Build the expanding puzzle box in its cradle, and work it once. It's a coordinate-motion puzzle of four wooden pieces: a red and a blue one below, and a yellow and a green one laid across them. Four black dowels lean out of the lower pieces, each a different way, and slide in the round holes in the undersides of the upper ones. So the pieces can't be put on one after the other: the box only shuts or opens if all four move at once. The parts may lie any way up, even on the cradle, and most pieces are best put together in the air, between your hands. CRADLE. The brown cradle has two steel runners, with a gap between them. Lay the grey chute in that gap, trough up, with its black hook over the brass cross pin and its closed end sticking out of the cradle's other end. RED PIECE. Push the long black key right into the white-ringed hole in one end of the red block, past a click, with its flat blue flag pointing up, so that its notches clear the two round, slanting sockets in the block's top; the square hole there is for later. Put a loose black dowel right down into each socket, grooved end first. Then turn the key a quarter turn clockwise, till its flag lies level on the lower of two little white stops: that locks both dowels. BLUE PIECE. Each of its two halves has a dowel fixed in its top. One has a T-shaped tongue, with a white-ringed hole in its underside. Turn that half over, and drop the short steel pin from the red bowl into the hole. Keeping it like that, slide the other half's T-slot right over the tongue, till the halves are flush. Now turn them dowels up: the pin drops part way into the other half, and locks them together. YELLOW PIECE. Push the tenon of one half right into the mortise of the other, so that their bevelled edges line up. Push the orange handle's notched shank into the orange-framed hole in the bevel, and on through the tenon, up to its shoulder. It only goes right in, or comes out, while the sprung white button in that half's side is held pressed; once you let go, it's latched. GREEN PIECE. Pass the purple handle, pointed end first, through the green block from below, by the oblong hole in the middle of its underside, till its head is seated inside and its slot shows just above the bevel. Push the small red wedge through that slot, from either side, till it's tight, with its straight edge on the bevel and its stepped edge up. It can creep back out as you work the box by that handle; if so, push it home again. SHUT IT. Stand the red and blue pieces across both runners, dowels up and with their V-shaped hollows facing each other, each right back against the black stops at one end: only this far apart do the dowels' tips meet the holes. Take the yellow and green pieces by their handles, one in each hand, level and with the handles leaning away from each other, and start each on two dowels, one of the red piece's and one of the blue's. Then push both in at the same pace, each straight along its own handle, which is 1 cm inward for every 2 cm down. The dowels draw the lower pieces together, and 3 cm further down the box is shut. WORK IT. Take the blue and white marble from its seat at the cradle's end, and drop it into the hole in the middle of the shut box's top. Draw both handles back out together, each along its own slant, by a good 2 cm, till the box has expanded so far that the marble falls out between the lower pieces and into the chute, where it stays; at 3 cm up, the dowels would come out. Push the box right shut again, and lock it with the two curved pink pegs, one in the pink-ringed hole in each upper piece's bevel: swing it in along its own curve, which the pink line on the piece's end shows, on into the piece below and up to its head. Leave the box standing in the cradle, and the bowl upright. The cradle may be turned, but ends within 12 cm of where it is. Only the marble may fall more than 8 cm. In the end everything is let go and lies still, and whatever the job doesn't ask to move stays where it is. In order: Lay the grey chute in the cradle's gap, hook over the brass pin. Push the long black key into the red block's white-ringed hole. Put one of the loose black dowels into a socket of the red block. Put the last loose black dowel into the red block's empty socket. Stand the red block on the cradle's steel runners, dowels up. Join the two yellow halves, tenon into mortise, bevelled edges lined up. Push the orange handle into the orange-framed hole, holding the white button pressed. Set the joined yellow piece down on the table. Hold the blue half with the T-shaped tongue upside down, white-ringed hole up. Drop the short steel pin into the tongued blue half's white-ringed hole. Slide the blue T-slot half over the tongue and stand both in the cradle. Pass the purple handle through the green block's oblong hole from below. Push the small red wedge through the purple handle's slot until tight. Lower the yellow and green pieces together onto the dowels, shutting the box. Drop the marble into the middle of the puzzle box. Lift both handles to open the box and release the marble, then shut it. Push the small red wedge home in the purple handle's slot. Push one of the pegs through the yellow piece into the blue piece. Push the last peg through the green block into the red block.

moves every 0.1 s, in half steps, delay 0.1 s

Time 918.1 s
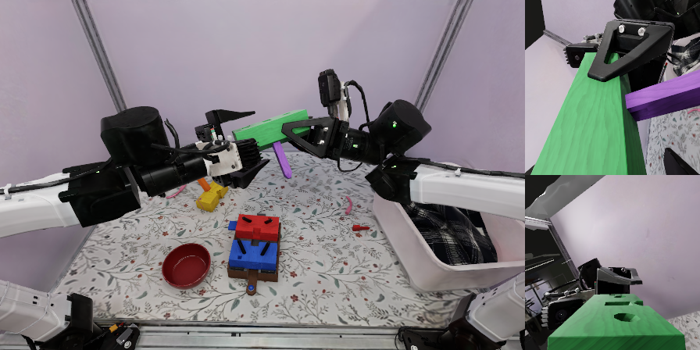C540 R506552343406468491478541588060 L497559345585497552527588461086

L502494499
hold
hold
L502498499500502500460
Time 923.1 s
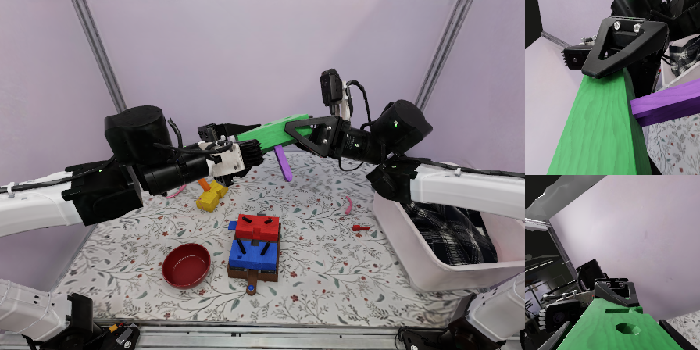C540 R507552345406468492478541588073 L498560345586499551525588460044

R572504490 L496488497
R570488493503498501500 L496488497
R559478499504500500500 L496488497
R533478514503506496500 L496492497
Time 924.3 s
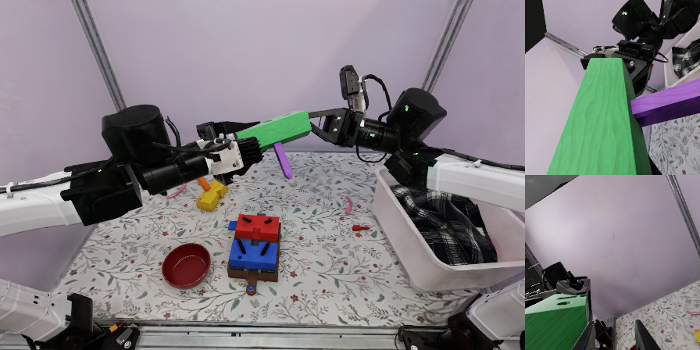C540 R517557362403479512501544590034 L498558345586497551526588461044

R494568584503536469500
R495562574504532470500
R501568571505530468500
R503574567506530465500
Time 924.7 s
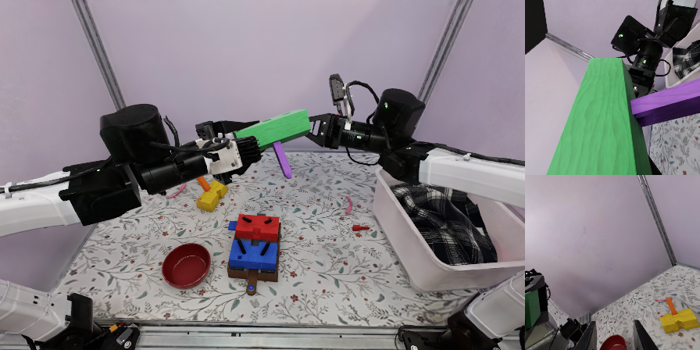C540 R516566372404492525520543588032 L497558345586496551527588461044

R504564557507526467500
R508570555506524462500
R511574553507522459500
R512562546507518464500
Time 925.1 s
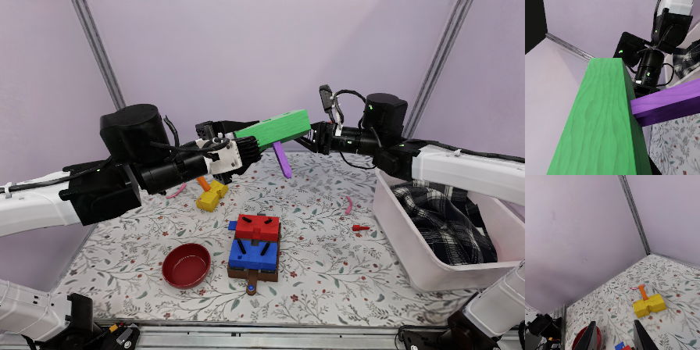C540 R516577380407507536536538585032 L497558345586496551527588461044

R517572543505518460500
R521578541505516456500
R519560533506514462500
R522568531506512458500
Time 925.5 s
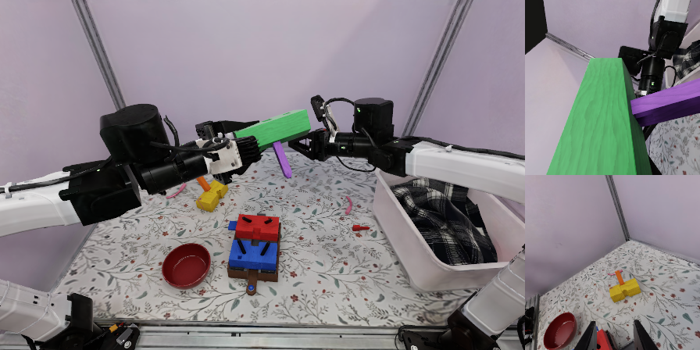C540 R517587385413523543548530582032 L497558345586496551527588461044

R528574530506510453500
R523556524505506460500
R528566521503504457500
R533572518503504452500
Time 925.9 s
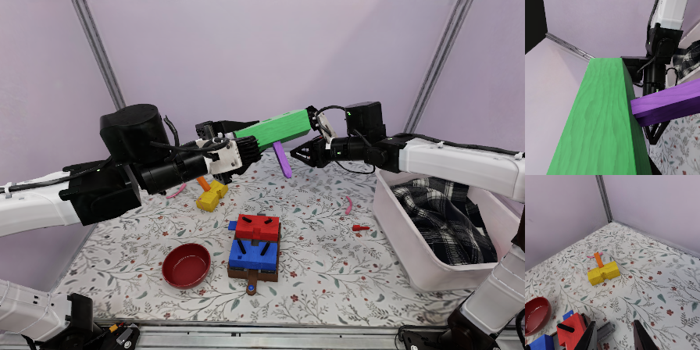C540 R520596389420537547556520580032 L497558345586496551527588461044

R540580514504500445500
R546586513502498442500
R551586506500496438500
R556584501500492438500
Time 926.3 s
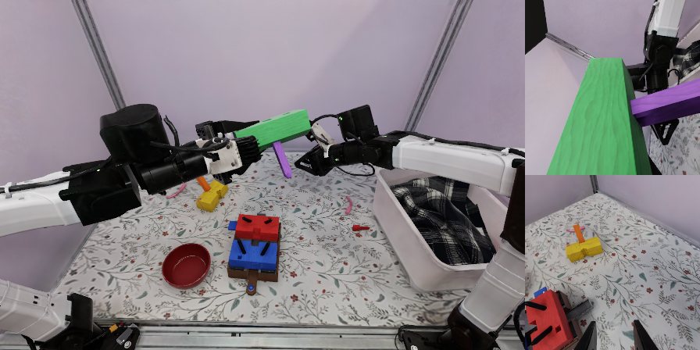C540 R524609391432556548560505580032 L497558345586496551527588461044

R558578493497490437500
R560574489495486438500
R563570485494484439500
R565566482491482439500
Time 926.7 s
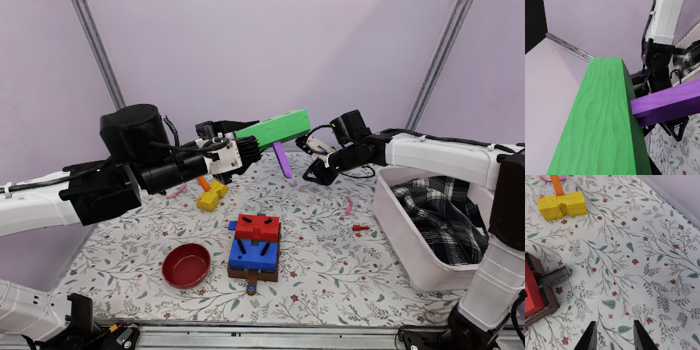C540 R531620391448573544556491582032 L497558345586496551527588461044

R567564476489478440500
R569558473487476441500
R571552467486474442500
R573548466484474443500
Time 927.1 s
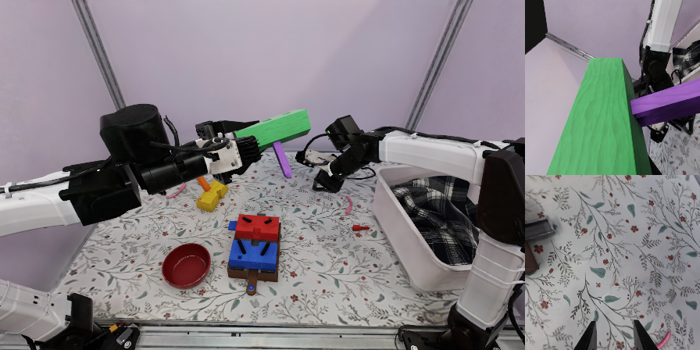C540 R539630389465586537545481587032 L497558345586496551527588461044

R571542463482472444500
R573540462480470444500
R575534458479468445500
R576530455475466447500
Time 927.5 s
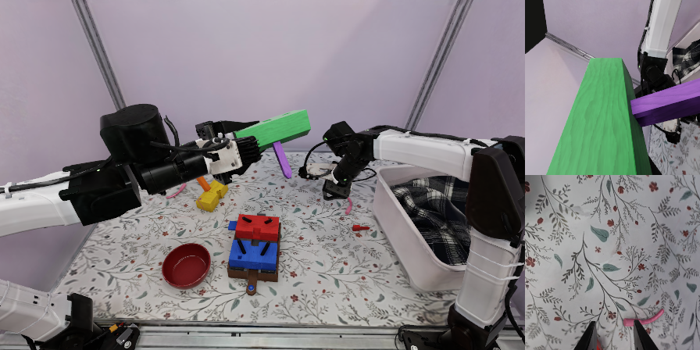C540 R547636385484595528529478593032 L497558345586496551527588461044

R576522455473466448500
R575518454472466449500
R574514452470464450500
R573512450468464451500
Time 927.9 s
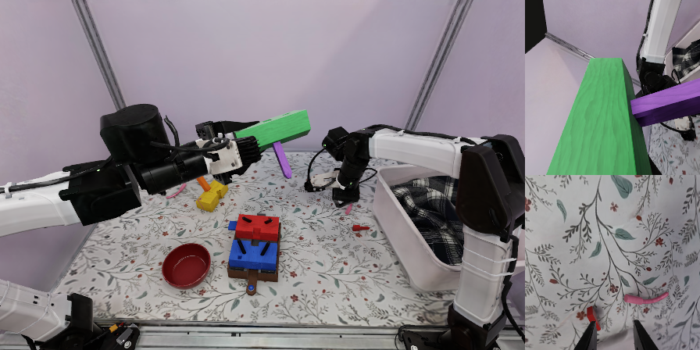C540 R556640381501598518511482598032 L497558345586497551527588461044

R559506458474472462500
R555510463475478468500
R548512466478480473500
R545514470479482475500
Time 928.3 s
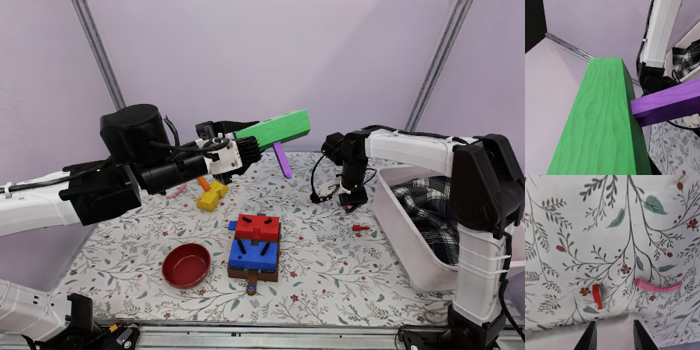C540 R562642377514599510497490599032 L497558345586497551527588461044

R542516472481486478500
R537518472483488482500
R535520472484490484500
R534522470484492484500
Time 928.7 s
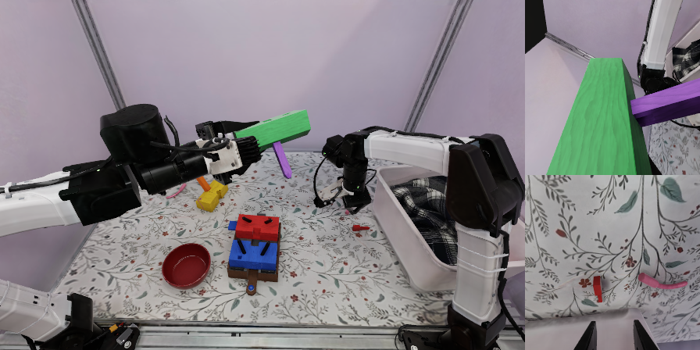C540 R565643377519598508491494599032 L497558345586497551527588461044

R530526472485494485500
R528528475486494487500
R524524477487496489500
R519520480488496491500
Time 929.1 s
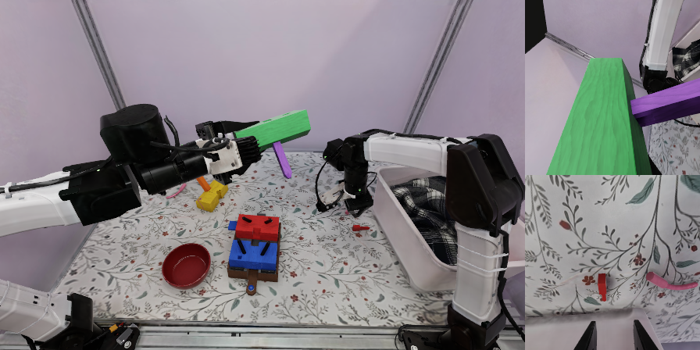C540 R567645375522597506489496599032 L497558345586497551527588461044

R517514481491496491500
R515512482491496491500
R517510481491498491500
R517510481491498491500
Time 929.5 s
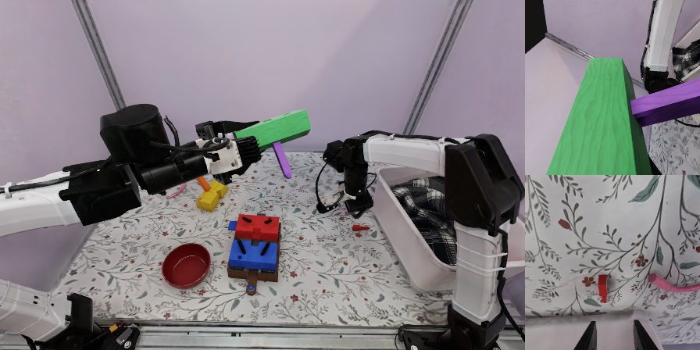C540 R567646375522597505489497599032 L497558345586497551527588461044

R517510481491498491500
R517510481492498493500
R516510480491498491500
R516510480491498491500
R514508481491498491500
R514508481491498491500
R514508481489498492500
R514508481491498491500
R514508481492498493500
R514508481492498493500
R514508481492498493500
R516508480491498491500
R516508480489498492500
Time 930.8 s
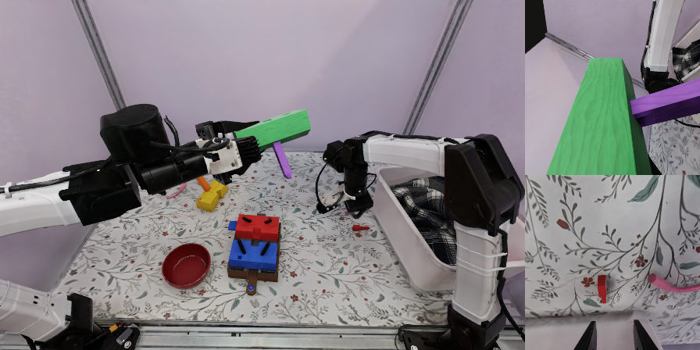C540 R567647375522597506489497599032 L497558345586497551527588461044

R514506481492498493500
R514504483492498493500
R513504482492498493500
R514504483492498493500
R514504483492498493500
R514504483492498493500
R514504483492498493500
R514504483492498493500
R514504483492498493500
R512504484493498495500
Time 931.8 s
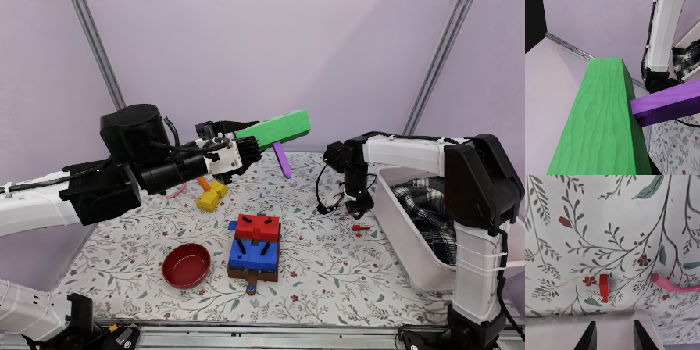C540 R568647375523597505488498599032 L497558345586497551527588461044

R508504489494498497500
R504502491
R503502494
R503502494
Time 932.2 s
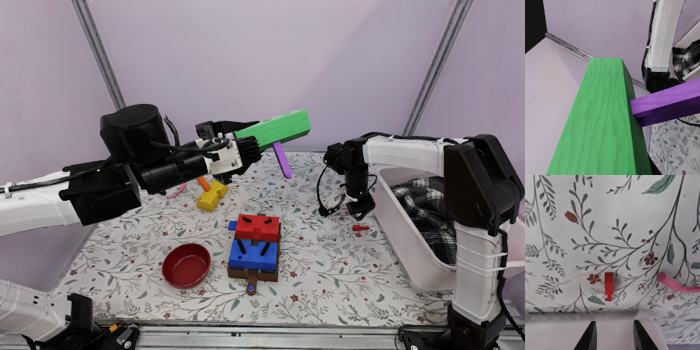C540 R569647374525597503487500599032 L497558345586497551527588461044

R503502494
R503502494
R503502494
R503502494
R503502494
R504502495
R503502494
R503502496
R502502495
R503500496
R501500497
R503500496
R501500497
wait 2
R501506497
R503510496
R504522495
R505532497497502499500
R504540503
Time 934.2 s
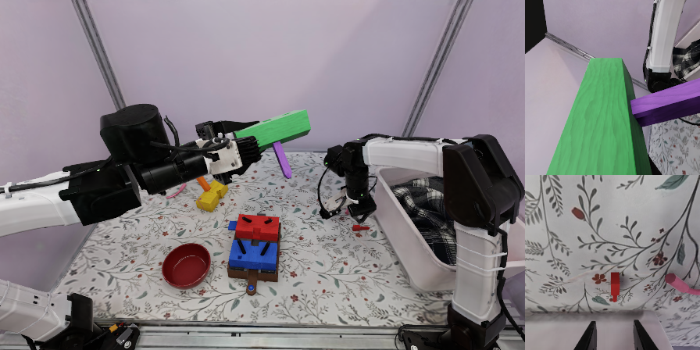C540 R570649372526597500487503599032 L497558345586497551527588461044

R503544510
R500534512505502504500
R499530514506502503500
R496526518507500505500
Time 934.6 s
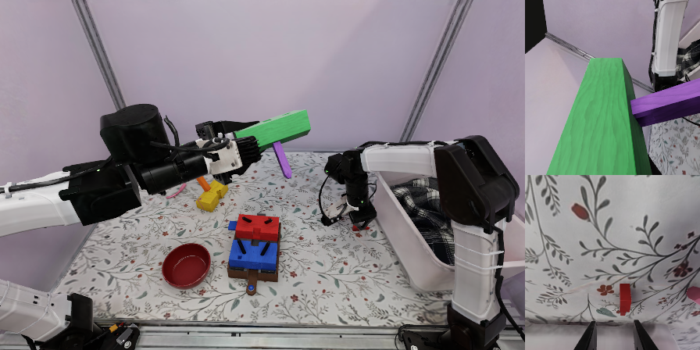C540 R572655371527596498488506599032 L497558345586497551527588461044

R497526515506500503500
R498524513506500503500
R498522513506500503500
R498520513506500503500
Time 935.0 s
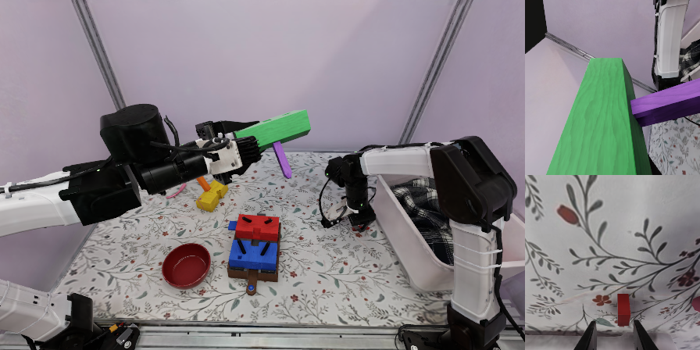C540 R572658371527596498489505599032 L497558345586497551527588461044

R497518515506500503500
R497516515506500503500
R498514513
R497510511
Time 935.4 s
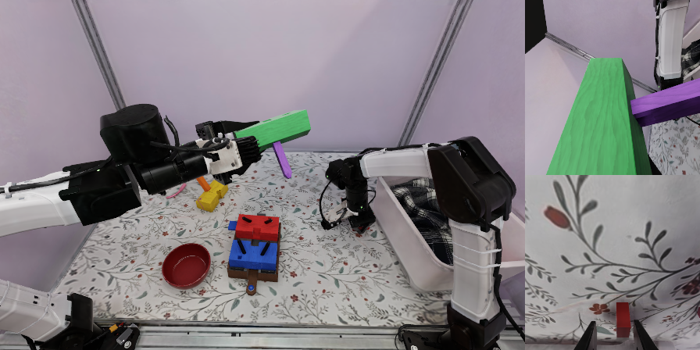C540 R573660371526596499489504599032 L497558345586497551527588461044

R497506511
R495504512
R496504509
R496504509
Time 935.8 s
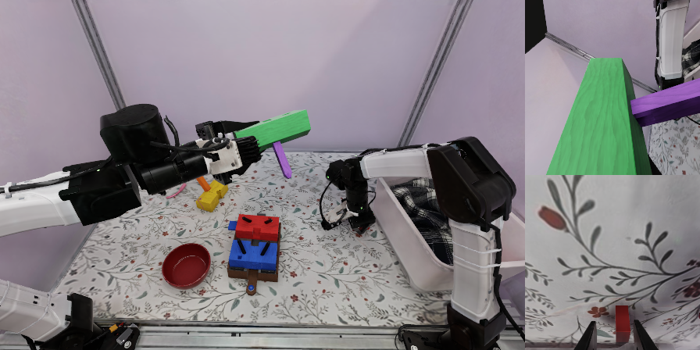C540 R573661371526597499489504599032 L497558345586497551527588461044

R496504509
R496504509
R496504509
R496504509
R498504508
R498502505
hold
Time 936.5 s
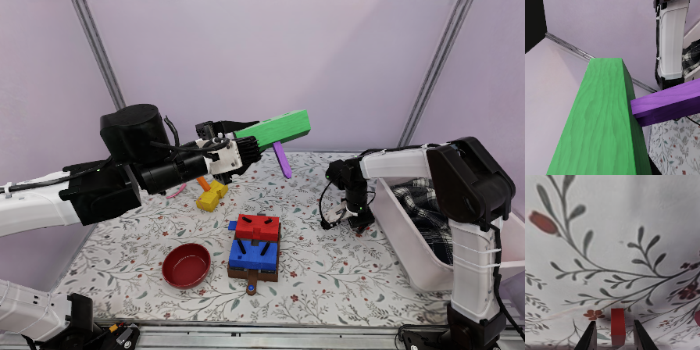C540 R572662372526597501489502599032 L497558345586497551527588461044

hold
hold
R500500500500500500468
R500500500500500500468
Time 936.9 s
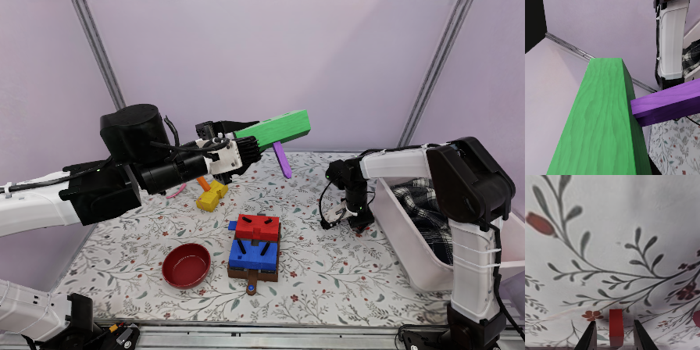C540 R572662373525597501489502599032 L497558345586497551527588461044

R500500500500500500483
R500500500499500498491
R500500500500500500491
R500500500500500500491
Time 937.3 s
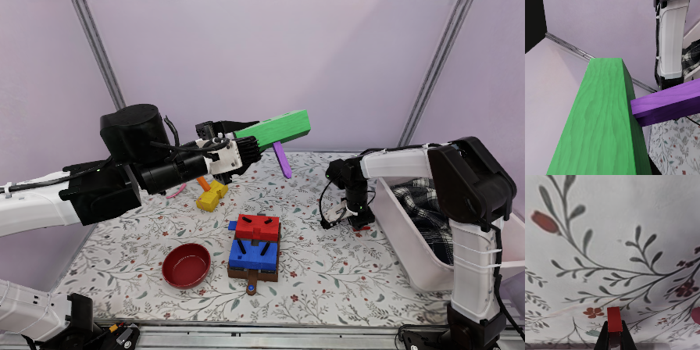C540 R572661372525597501488502599010 L497558345586497551527588461044

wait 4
R500492500 L501500502498500497490
R500486500 L500500504499500494490
R497470499 L500500512497500486490
R495452498 L498500517495500478490
R492426498500504504492 L499504526490500466490
R487400501503506510492 L500516530487502461490
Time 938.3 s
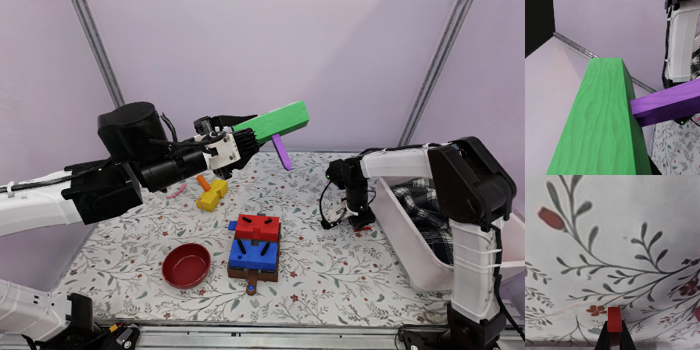C540 R573661372526597500488503599009 L497556346585492552531587461044

R479384496504514519492 L502520533486504455490
R471374489504520528492 L501514534486504451490
R463372479503526537492 L497504531486504446490
R458376473499532544492 L493496529487504441490
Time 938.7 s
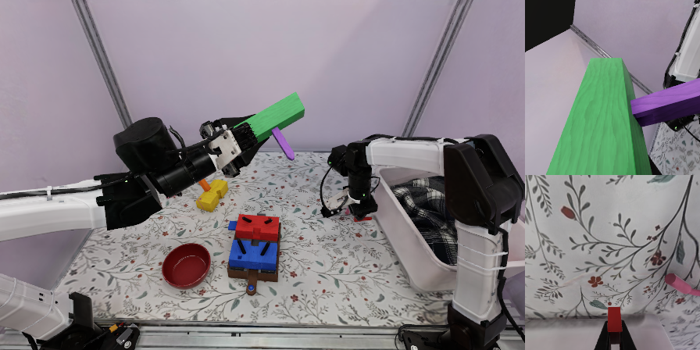C540 R570648373521598501492501600009 L497559353582479554549575456044

R452380467498534549492 L489494529487504441490
R447382468498536554492 L485496531488502442490
R443382468499538556492 L482500529488502450490
R441378469500538557492 L480500525489500456490
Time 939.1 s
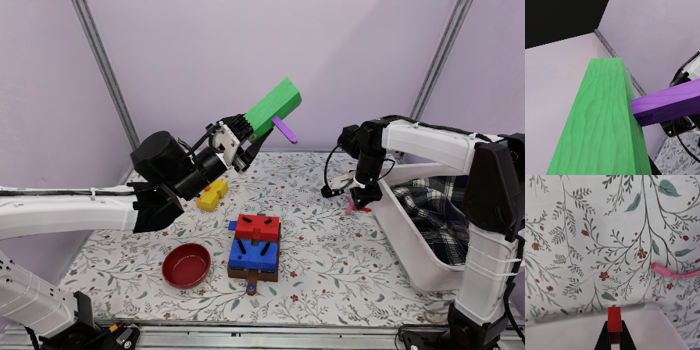C540 R566634372503600500506500600009 L499558358575461554565558451044

R440376470500538557492 L481504515490500466490
R440376470500538557492 L484508512492500477490
R441374469500536557492 L488514507493500488490
R440374470501536559492 L492520507494498494490
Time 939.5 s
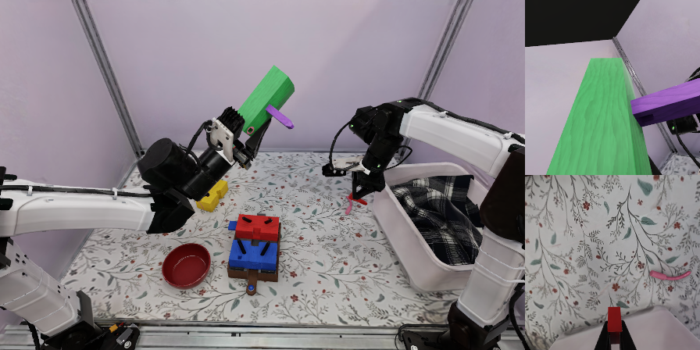C540 R560623370484599502521502598009 L498556360568451555573545449044

R440370471501536559492 L495526507
R440370471502536561492 L499530507495498503490
R439368472502536561492 L501534506494498506490
R438368471502534561492 L501534506494498506490
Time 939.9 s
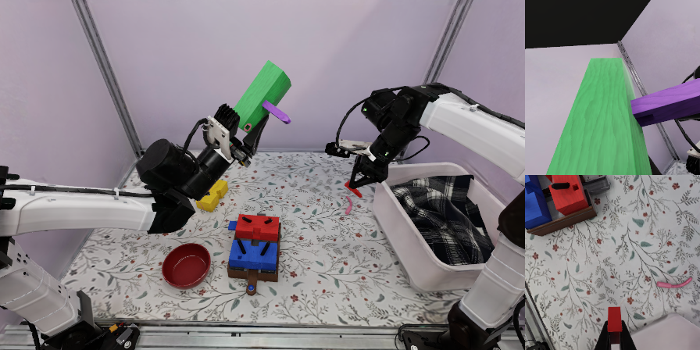C540 R555610368464593507536507593009 L496554360566448555575542449044

R447390479503526551492 L501534506494498506490
R446386485506524552492 L501534506494498506490
R443382488507526553492 L503536505494498506490
R439368486510528559492 L504536507492498507490
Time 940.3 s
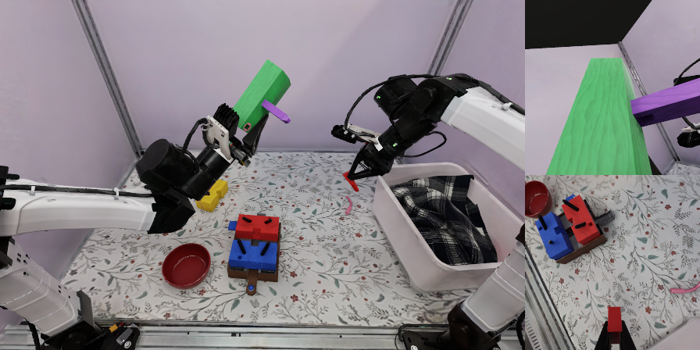C540 R550598365449585513550517585009 L496554360565447555576541449044

R435356482512530562492 L504534507495500507490
R433352478511530565492 L503530505495500507490
R434356477509530566492 L505530504495500507490
R437364478506528563492 L505530504495500507490
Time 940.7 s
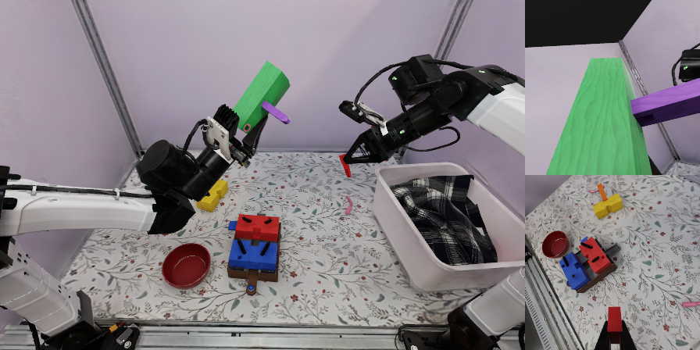C540 R544583363435571527559525577009 L496555360565448555576541450044

R438368480506528563492 L505530504495500507490
R441366480506530563492 L505530504495500507490
R445364483507532562492 L505530504495500507490
R451360486507534562492 L505530504495500507490
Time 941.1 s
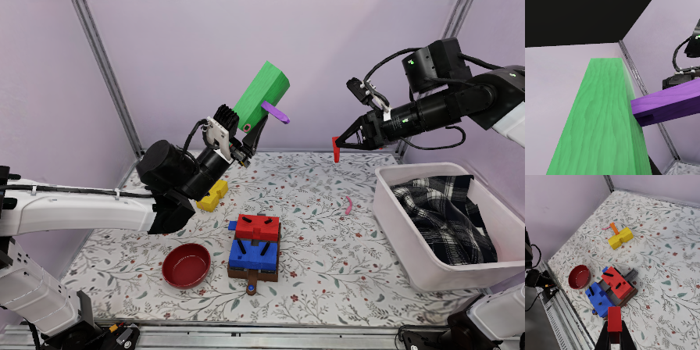C540 R537570360426555537563539567009 L496555360565448555576541450044

R455356489510536563492 L505526504495500507490
R460356490510536563492 L502518503
R465356490510538563492 L502510503
R467356491510538563492 L501508502
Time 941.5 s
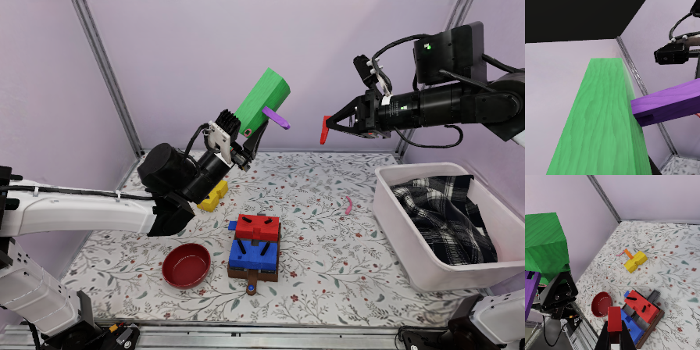C540 R531559358422541548563551559009 L496557360566450556575542449044

R473358492511536560492 L503506501
R487372493510530551492 L503506501
R488378495511526549492 L503506501
R486388496512524546492 L503506501
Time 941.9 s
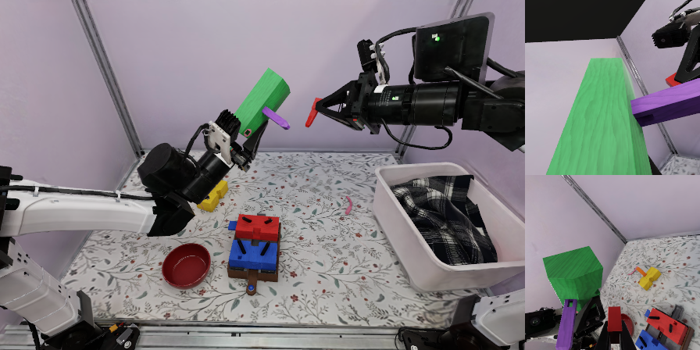C540 R525548357425526561561562549009 L496558361566450556575542449044

R484404493513518539492 L503506501
R482420492512512534492 L503506501
R485426494511510533492
R484430493512508530492
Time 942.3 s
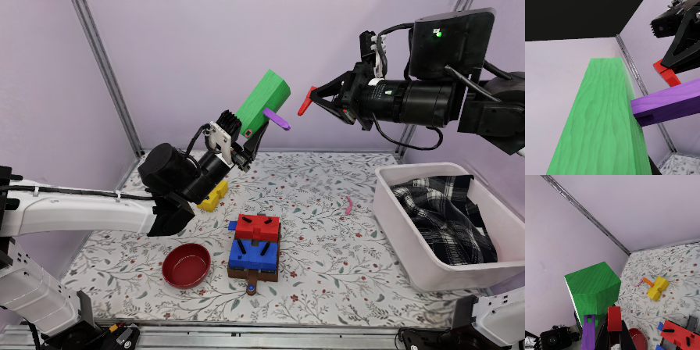C540 R522543357428519567559567545009 L496558361566451556575542449044

R482442489510504526492
R483452491508502523492
R485458490509502520492
R488464491508500518492
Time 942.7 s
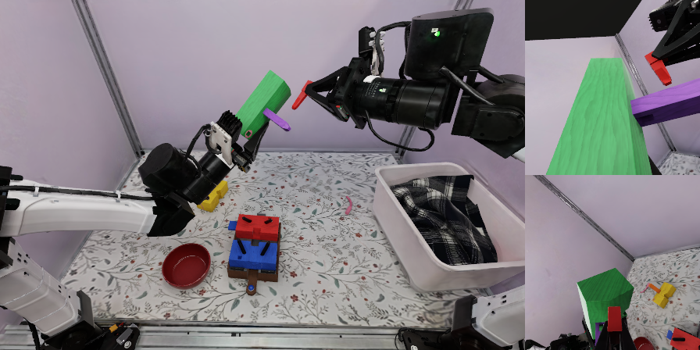C540 R520541357430514570557569544009 L496559361567451557575542449044

R485468490507500517492
R488468491507498517492
R490464490507498517492
R492464491507498517492
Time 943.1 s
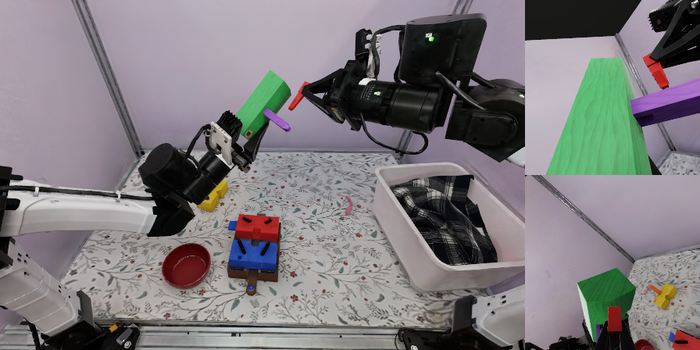C540 R518542357430513570558569544009 L496559361567451557575542449044

R494460490507498517492
R494460490506496515492
R496462489506496515492
R495462487506496515492
